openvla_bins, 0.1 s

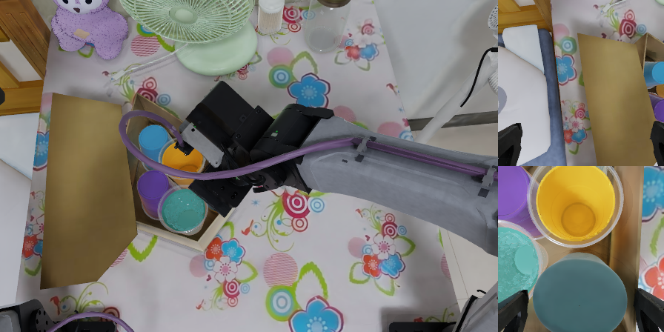R -45 13 644, -37 14 92, 57 -75 34, 74. L -346 -82 477, 0 -5 100, 100 -1 0, 90. Camera 712, 0 -40 -92

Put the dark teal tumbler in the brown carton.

125 124 123 128 128 128 213 128 128 128 128 128 128 255
